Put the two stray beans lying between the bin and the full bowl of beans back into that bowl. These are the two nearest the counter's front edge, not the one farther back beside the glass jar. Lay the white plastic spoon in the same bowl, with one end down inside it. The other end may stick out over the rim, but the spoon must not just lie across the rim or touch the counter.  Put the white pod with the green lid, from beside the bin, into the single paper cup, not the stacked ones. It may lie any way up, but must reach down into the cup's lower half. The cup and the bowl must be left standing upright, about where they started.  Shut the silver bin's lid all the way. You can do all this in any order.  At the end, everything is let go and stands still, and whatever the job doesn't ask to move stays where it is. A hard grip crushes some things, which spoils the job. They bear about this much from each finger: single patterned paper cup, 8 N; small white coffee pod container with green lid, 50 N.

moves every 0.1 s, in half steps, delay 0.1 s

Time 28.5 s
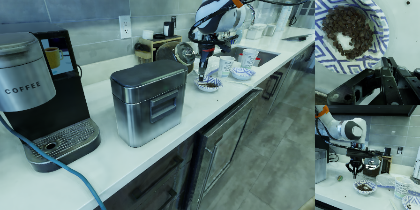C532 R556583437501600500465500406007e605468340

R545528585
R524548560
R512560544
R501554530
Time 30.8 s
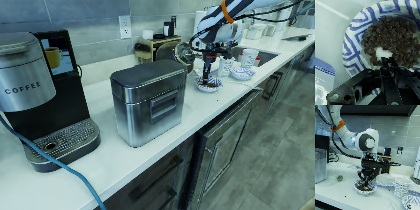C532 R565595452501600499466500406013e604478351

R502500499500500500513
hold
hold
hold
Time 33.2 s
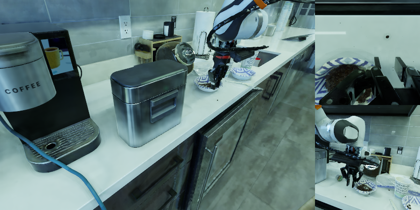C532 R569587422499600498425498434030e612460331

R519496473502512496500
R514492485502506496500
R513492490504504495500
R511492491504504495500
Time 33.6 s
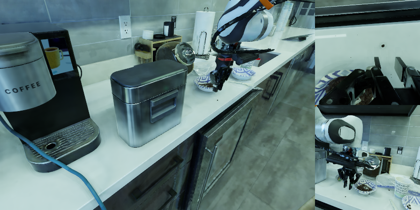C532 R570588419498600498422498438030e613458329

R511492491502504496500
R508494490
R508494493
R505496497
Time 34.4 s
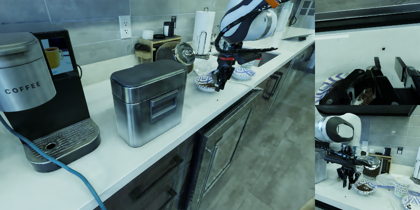C532 R572587418500600500420500439030e614457327

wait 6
R499514498
R501526495
R504546491
R505564485
R502568487
R498562492
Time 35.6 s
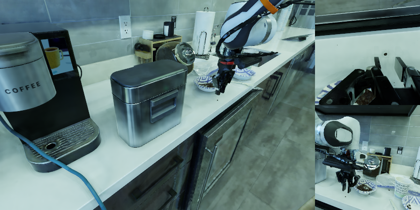C532 R573592416500600500420501439030e613458329

R494544497
R490530499
R489518502
R489514502
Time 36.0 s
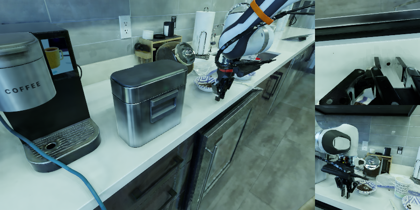C532 R574598416502600500420502439030e611460331

R489512502
R489514502
R491514501
R491512501
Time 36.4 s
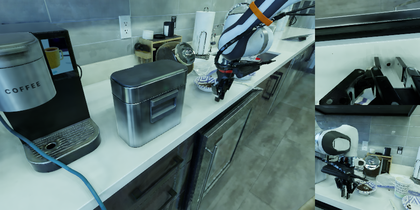C532 R574599416502600501420502440030e611460331

R491510501
R491508501
R491508501
R492506502
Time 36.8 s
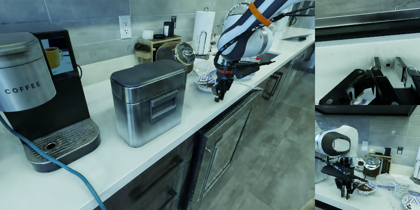C532 R573600415501600500420501440030e610460332

R497506502
R498506504
R498504504
R499506503
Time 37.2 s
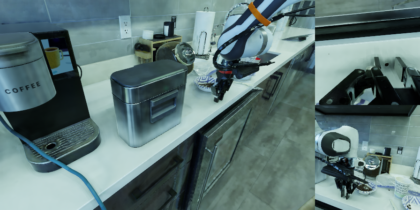C532 R573600415500600500420500439030e610460332

R499506503
R498506501
R498506501
R498506501
R500506500
R500506500
R500506500
R500506500
R502502499
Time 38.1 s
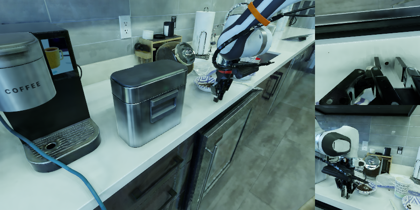C532 R572600416499600500421499439030e610460332

R502500499
R502500499499500498470
R502500499499500498470
R501500497499500498474
R501502495499500498483
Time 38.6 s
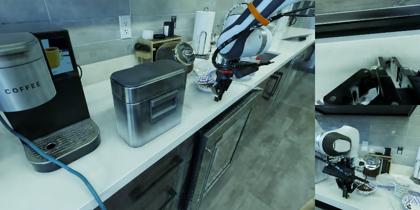C532 R572600416499600500420499439017e610461332

R500486493499500498492
R499470491499500498495
R497442499499500498495
R497412506499500498495
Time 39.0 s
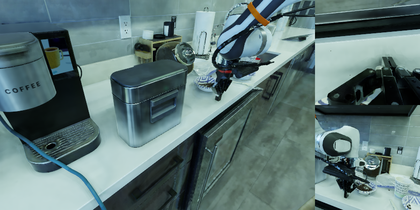C532 R572599417499600500420500439005e610461332

R496396525
R500388539
R501404573
R503424603
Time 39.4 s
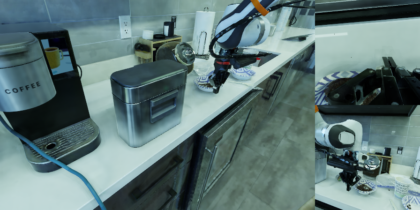C532 R569591422498600500421498439005e611460332

R500448623
R496472635499500494495
R492500621497498495495
R488518602
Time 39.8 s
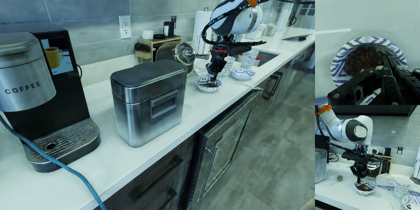C532 R569584436498600501420499440005e610463337

R490536573
R490544550
R494532529
R495516519
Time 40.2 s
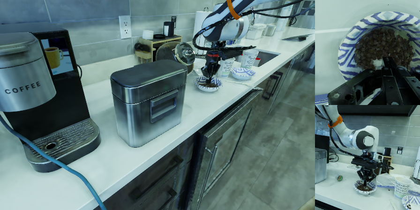C532 R568594449500600500421500439005e605474348

R496492516
R500500500
R500500500
hold
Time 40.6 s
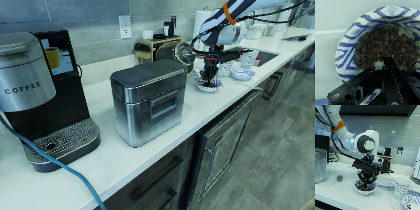C532 R567597450500600499421499439005e604477350

hold
R500492500
R499486503
R499486503500500500525
R499486503500500500525
R499486503500500500523
R499482503500500500514
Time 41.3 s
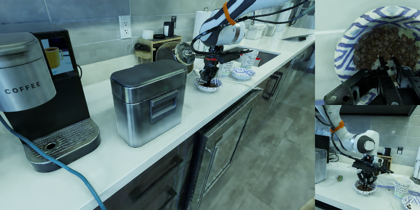C532 R567598449500600499421499439020e603477350

R503480505502500499506
R503478505
R504480502
R503482501
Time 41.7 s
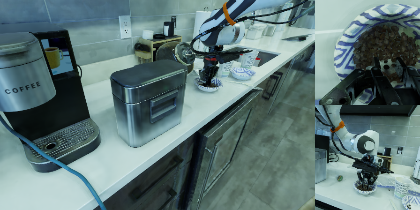C532 R567597450499600499421499439030e603477350

R504486495
R506488494
R507490491
R507492491
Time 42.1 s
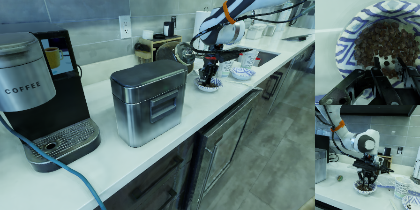C532 R566596451499600500421499439030e604477350

R505482492
R502474492
R493448488
R485428483
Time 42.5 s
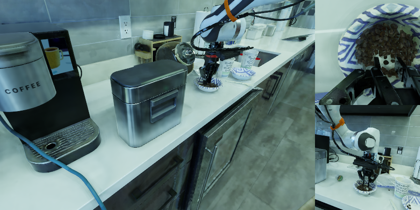C532 R567593450500600499421499438030e604476349

R470424473500490500534
R459430466500480500534
R436452447500458500531
R414472430500440500522
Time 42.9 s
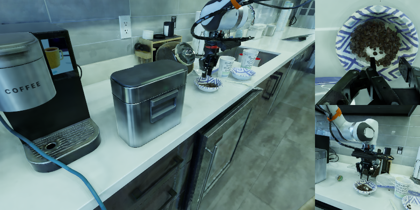C532 R563582447500600499426499433046e605471345

R395488413500426500514
R388494404500418500505
R383494400502416499500
R384490399502414499500
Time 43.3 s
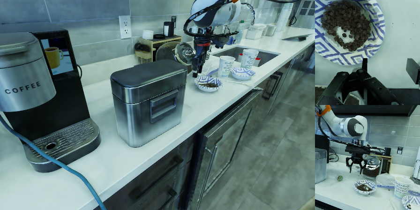C532 R547578436500600499455499411064e604469341

R394496407501420502500
R404502415501424502500
R427510436501436502500
R447518453501446502500
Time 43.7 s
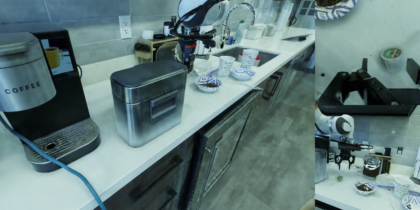C532 R529577422500600499494499400064e601467337

R466520469501460502500
R474522480501472502500
R483518491501484502500
R486516496503490501500
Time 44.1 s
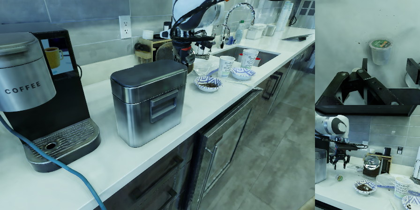C532 R524578417501600499514498401064e600467336

R488516500504494502500
R489516502
R488516500
R487514501
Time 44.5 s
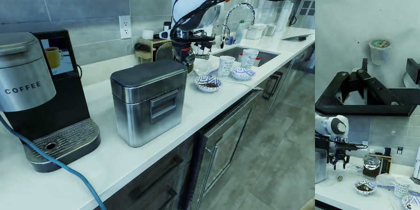C532 R524578416501600499516499401064e600467336

R488514503
R490510503
R495508503
R498504504
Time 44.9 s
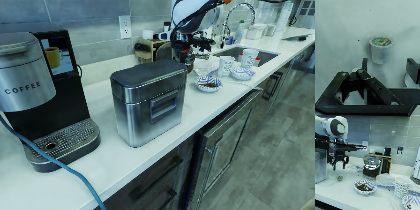C532 R523579416500600500517500401064e600468336

hold
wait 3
R500510500499498498500
R500520500
R502542499498494501500
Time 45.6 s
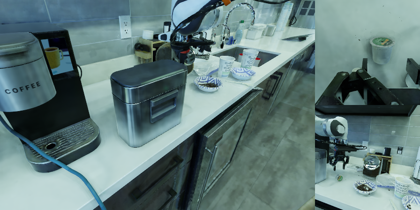C532 R523580416500600500518500402064e599468336

R500562500498494501500
R502570499
R502568499
R500552500
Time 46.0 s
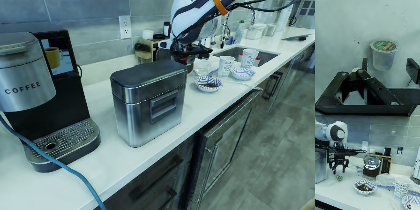C532 R523588416500600500520500402064e598470338

R500536500
R500518500
R500506500
hold
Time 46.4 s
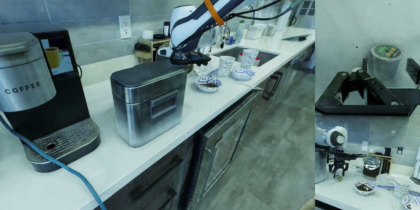C532 R523594416500600500520500402064e596473340

hold
hold
hold
hold
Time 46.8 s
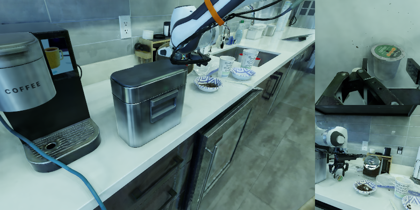C532 R523594416500600500520500402064e596473340

hold
hold
hold
R502500499500500500460
R502500499500500500460
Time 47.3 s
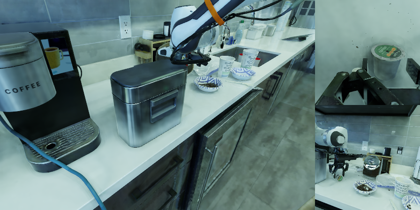C532 R523594416500600499520499402062e596473340

R502500499500500500460
R502500499500500500460
R502500499500500500460
R502500499500500500465
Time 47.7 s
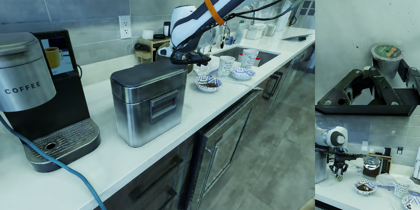C532 R523594416500600499520500402035e596473340

R502500499500500500465
R502500499500500500465
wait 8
R503490501
R504478502
R510450508
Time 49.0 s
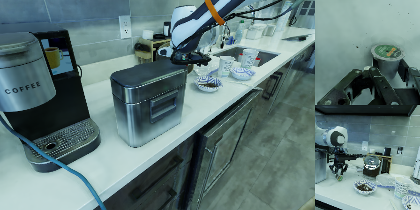C532 R523594416500600500520500402035e596473340

R515422514
R534408526499506498490
R550404538499510498490
R572412560499518498490
